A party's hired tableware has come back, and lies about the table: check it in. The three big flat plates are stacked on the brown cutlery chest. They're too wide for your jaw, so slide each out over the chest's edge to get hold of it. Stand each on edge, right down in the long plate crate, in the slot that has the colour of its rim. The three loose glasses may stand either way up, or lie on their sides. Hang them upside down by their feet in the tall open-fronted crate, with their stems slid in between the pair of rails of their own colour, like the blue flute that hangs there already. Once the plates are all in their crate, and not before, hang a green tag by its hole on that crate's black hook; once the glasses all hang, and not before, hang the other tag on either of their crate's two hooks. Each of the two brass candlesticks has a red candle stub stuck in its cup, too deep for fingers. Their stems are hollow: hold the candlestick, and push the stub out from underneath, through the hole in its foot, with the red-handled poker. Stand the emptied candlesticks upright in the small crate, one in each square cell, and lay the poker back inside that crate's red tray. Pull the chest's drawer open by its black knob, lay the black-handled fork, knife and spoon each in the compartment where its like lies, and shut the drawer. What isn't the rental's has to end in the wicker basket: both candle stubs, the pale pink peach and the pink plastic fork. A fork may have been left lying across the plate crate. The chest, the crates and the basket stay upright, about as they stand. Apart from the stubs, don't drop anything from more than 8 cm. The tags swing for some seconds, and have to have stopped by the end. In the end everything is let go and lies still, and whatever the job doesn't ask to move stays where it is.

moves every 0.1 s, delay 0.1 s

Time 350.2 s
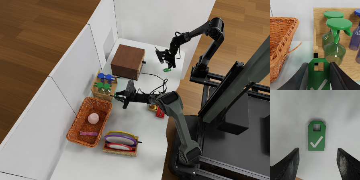C558 R561763464500600500473500596047 L467753394406525523524500597029

L496503499
L495504500
L495505500
L496506500
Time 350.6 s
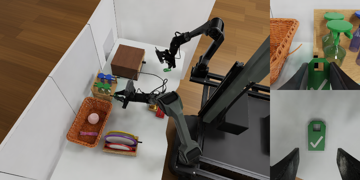C558 R561763464500600500473500596047 L466753394406525523523499597029

L496507499
L496507500
L496507500
L496507500
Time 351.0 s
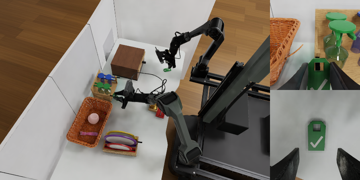C558 R561763464500600500473500596047 L465753394406525522522499597029

L496507500
L496507501
L495507501
L495506501
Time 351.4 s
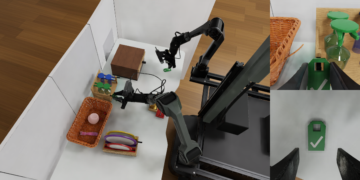C558 R561763464500600500473500596047 L464754394406525522522499598029

L495506502
L495506503
L494505502
L493504501
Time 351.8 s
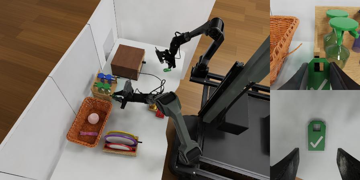C558 R561763464500600500473500596047 L463755394406526522522499597029

L494503502
L494502502
L496502501
L497502501
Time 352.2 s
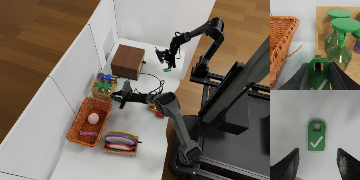C558 R561763464500600500473500596047 L461755394406526522522499598029

L498502501
L498502501
L499502501
L499502501
L499502500
L499502500
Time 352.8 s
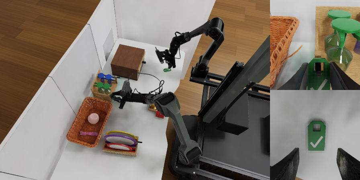C558 R561763464500600500473500596047 L461755394406526522523499597029

L500502500
hold
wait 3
R500509499 L500501500500500500516
R499518499 L500500500500500500516
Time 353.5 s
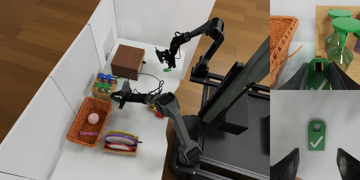C558 R561763464500600500473500596047 L460756394406527522523499597029

R500525499 L500500500500500500514
R501529499
R501527499 L508497499
R501523498 L515494498
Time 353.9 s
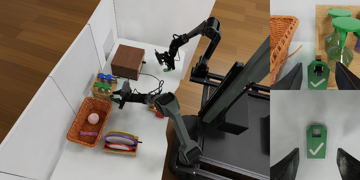C558 R561770464500600500473500596047 L460756394406527522523499597043

R501520498 L519493497
R501514498 L516491498
R502509498 L513489496
R502506498 L511489495502498501500
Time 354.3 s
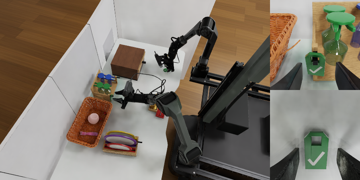C558 R560774464500600500473500596047 L465756394407528523525501597043

R503505498 L511489494502498501500
R503505498 L511490495503498500500
R503504498 L511490495503498500500
R503503498 L511491495
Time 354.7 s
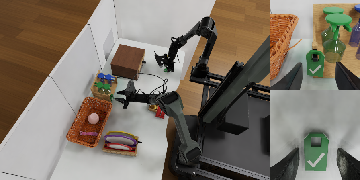C558 R560775464500600500473500596047 L468754394407528523524501597043

R502502499 L509491495
L506492495
L504493496
L503493496
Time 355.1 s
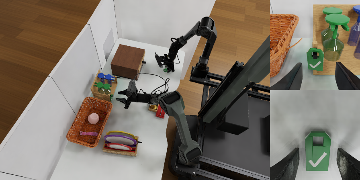C558 R561776464500600500473500596047 L470754393407528523524501597043

L503494497
L502494497
L502495498
L501497499
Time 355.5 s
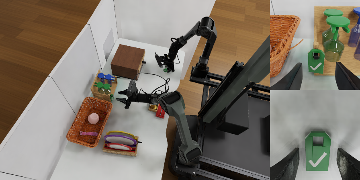C558 R561776464500600500473500596047 L470753393406527522523500597043

hold
hold
hold
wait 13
R500500500500500500460 L503488491499503497500
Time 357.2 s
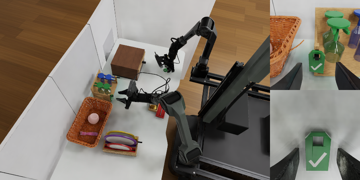C558 R561776464500600500473500596047 L470752392406527522523499597043

R500500500500500500460 L506477482499505494500
R499497500501500501466 L507469477499506491500
R499497500501500501472 L504471472499507490500
R499498501501500500472 L504476468497508489500
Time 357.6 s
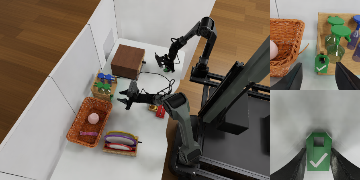C558 R561776463500600499473501596029 L473744387409532526526496596043

R500498501500500500472 L504481465497508489500
R499498501 L503490477497506492500
R499498501 L504492476497506493500
R499498501 L505491471497507492500
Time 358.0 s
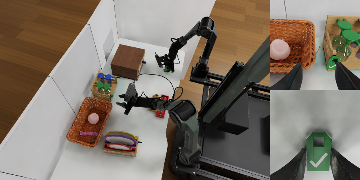C558 R561776463500600499474501597029 L473736376414542530530493595043

R499498501 L507488465497509490500
R500498501 L504492473498506493500
R498490499501498500490 L507492474498506493500
R497481497501497500490 L509492471497507492500
